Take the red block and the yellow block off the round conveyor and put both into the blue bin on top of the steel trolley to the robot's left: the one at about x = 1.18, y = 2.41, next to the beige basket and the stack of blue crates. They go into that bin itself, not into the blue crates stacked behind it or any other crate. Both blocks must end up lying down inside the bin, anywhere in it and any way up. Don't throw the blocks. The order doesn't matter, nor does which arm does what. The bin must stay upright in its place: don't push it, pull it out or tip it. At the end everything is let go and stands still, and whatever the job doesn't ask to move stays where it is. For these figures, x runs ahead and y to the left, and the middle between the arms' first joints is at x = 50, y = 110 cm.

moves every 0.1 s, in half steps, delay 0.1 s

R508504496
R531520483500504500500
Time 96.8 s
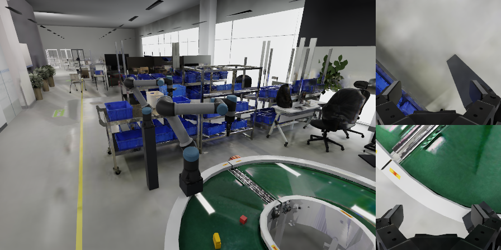C522 R584666597498600501475501403085 L445666865502600499477500403085

R567542459500510500500
R605572428500516500500
R636606390500522500500
R659640349500526500500
R626620372500522500500
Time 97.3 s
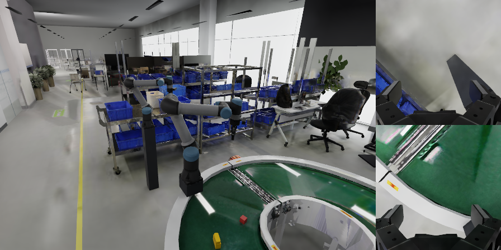C522 R598675588499600501468501405085 L445666865502600499477500403085

R626644340500526500500
R618668306500530500500
R589640338499524502500
R580666301499528502500
R551626350499522502500
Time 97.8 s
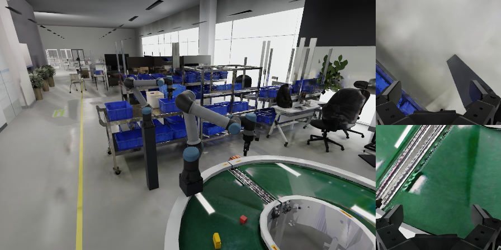C522 R617696563500600501455501411085 L445666865502600499477500403085

R539656315499526502500
R519684283500530500500
R508654319500526500500
R484676296500528500500
R457686291499532502500
